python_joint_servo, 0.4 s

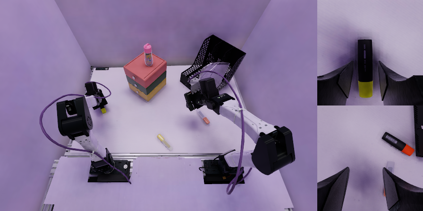R joints 22 78 56 -24 -7 -6, 324 -151 147, 59 37 -71, 53 -85 -1, 58. L joints 15 105 56 -2 -9 -12, 399 435 25, 55 32 -77, 50 -86 0, 42. Camera -127 20 854, 52 2 -85, 0 -100 -2
right.servo_j([0.389, 1.362, 0.970, -0.411, -0.121, -0.111])
right.gripper.move(0.058)
left.servo_j([0.267, 1.841, 0.979, -0.039, -0.151, -0.206])
left.gripper.move(0.042)

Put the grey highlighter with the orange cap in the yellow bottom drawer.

right.servo_j([0.069, 1.252, 0.689, -0.316, -0.265, -0.330])
right.gripper.move(0.064)
left.servo_j([0.273, 1.824, 0.987, -0.066, -0.134, -0.180])
